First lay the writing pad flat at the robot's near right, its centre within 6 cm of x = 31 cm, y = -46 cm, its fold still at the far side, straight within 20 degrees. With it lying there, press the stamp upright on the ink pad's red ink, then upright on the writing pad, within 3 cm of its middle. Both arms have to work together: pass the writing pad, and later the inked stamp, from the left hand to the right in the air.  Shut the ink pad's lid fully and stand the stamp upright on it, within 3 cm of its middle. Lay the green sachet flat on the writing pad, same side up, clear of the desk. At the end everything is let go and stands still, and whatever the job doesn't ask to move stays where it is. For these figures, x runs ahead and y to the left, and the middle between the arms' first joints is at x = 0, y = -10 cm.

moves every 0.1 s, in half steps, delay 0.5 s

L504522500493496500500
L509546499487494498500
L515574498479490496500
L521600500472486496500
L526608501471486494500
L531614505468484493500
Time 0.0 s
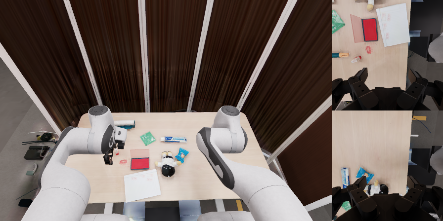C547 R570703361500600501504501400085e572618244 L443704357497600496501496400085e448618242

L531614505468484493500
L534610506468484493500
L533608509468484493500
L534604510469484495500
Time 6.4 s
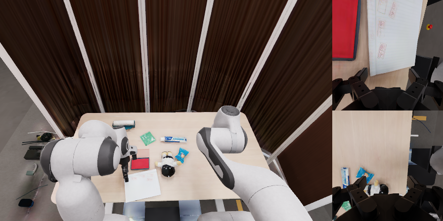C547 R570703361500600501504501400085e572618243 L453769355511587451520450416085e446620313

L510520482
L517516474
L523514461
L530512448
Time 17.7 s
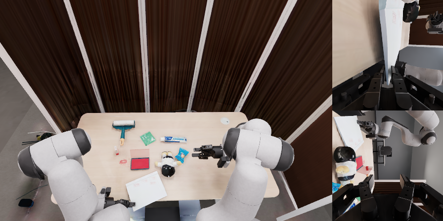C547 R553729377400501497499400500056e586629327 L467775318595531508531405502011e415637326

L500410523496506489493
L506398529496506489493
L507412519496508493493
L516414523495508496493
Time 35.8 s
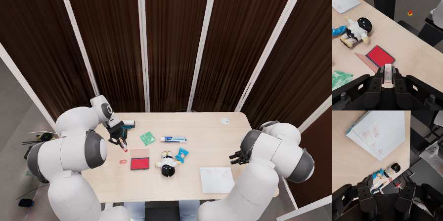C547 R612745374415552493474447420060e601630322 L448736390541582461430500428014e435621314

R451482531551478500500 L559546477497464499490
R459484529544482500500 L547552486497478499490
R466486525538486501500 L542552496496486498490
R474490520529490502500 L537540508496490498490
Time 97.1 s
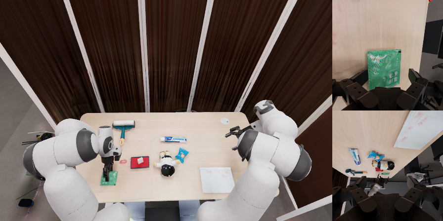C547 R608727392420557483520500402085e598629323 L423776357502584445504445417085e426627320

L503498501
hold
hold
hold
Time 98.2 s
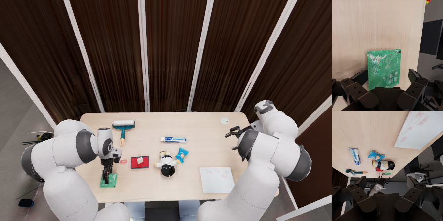C547 R608727393420557484520500402085e598629323 L424776354502584445504445417085e426626319

hold
hold
hold
L499500494
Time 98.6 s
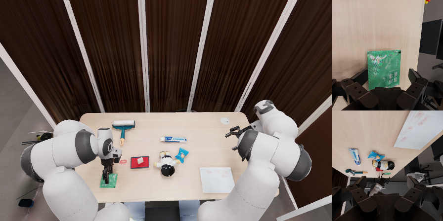C547 R608727393420557484520500402085e598629323 L424775354503584445503445416085e426626319

L498500489
L499500475
L500500461
L499500447
L499498438
L498498437
L495496436
L496496438
L494496439
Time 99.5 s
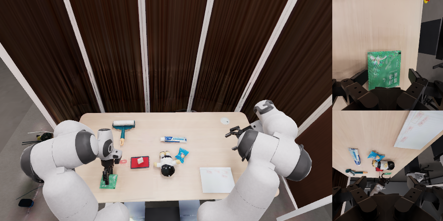C547 R608727393420557484520500402085e598629323 L425776352502584445502445416085e427625318

L494496439
L494496439
L494498443
L493498448
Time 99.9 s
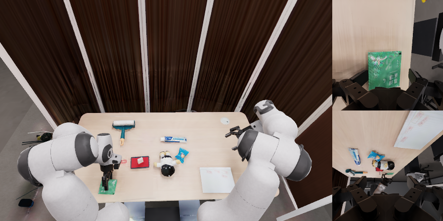C547 R608727393420557484520500402085e598629323 L425776342503583445502445417085e428623314

L493498456
L493498460
L491498473
L490498483
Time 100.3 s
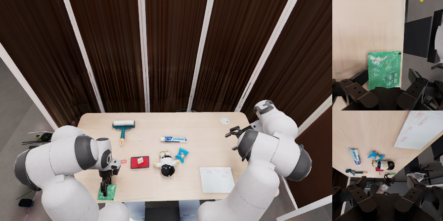C547 R608727393420557484520500402085e598629323 L426776334503584445502445416085e430620310

L489488504
L489478520
L487450526
L488424528
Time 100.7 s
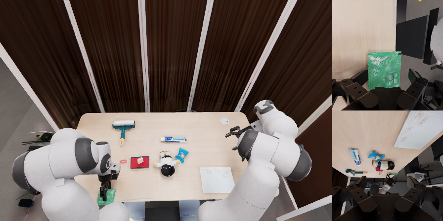C547 R608727393420557484520500402085e598629323 L426776330503584445502445416085e431619308

L484418521499488498471
L481424511498476497471
L481444499493462492472
L484462496490454487486
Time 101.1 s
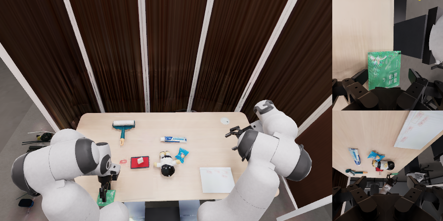C547 R608727393420557484520500402085e598629323 L426774329502584445501445416085e433618305

L485478495488448484500
L486486496487444482500
L487490498486444480500
L488494500486444480500
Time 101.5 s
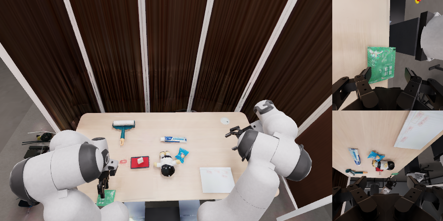C547 R608727393420557484520500402085e598629323 L424765331505583445506445417063e436615300

L487496501486442480500
L487498501486442480500
L485500502486442480500
L485500502484440481500
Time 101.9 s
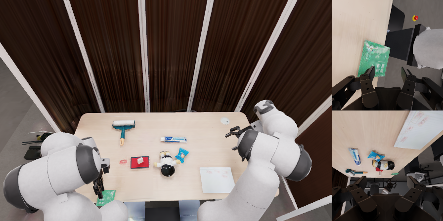C547 R608727393420557484520500402085e598629323 L421761327524580445524440424056e435614297

L483500503484440481500
L483500503483440482500
L481502504482440481500
L479502503482440481500
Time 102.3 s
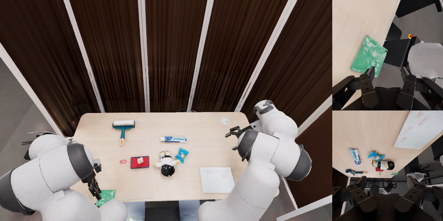C547 R608727393420557484520500402085e598629323 L420760325542575449536435433056e430615297

L475506501482440481500
L471508498482440481500
L470510497482440481500
L467512496482440481500
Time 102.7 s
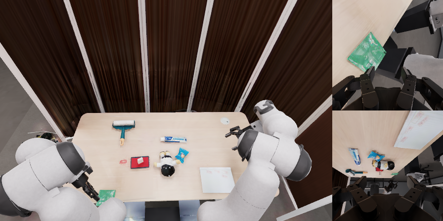C547 R608727393420557484520500402085e598629323 L418760323560569460546429447056e424617297

L466514497482442481500
L465516495482442481500
L466520497482442481500
L466522497483442480500
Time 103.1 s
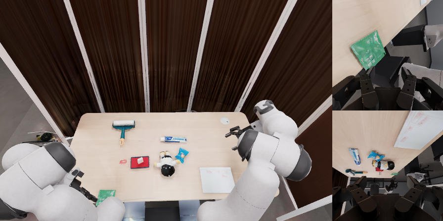C547 R608727393420557484520500402085e598629323 L415760320574562474553422465056e417619297

L467530499483446480500
L467536499484450481500e432548514
L472544503486464485500e435550524
L476548507490478487500
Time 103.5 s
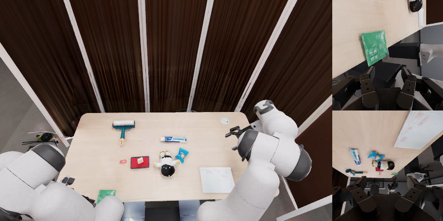C547 R608727393420557484520500402085e598629323 L411762317583555492554417484056e410622295

L482546513492488491500
L484544516494494494500
L483540515495496496500
L483536515
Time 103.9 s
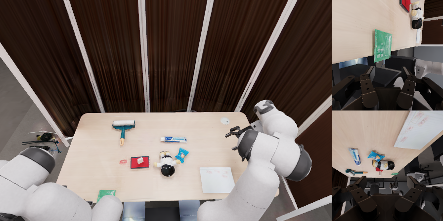C547 R608727393420557484520500402085e598629323 L409766314586550511550413501056e403625294

L483534515
L486534515
L486536515
L488532514
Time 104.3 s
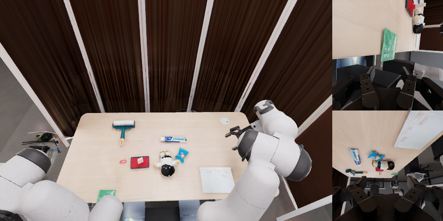C547 R608727393420557484520500402085e598629323 L408771314587547514546412506056e397630296

L488526514
L488520514
L488518514
L486516515
